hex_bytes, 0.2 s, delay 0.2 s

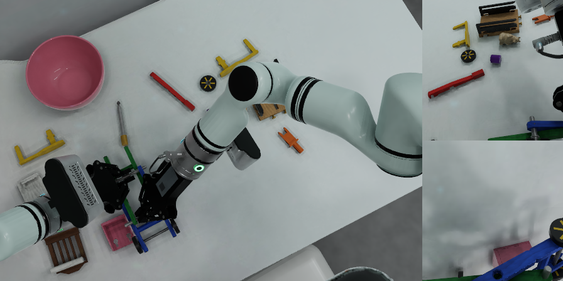R -117 870 78, -55 67 -49, 44 -26 -86, 6. L -149 868 144, 49 75 43, 45 20 -87, 8. Camera 949, 0 97 23, 100 0 0

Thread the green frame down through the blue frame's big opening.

8E687377981280F7E9FFF8D588F8A07CD8097EEFFF
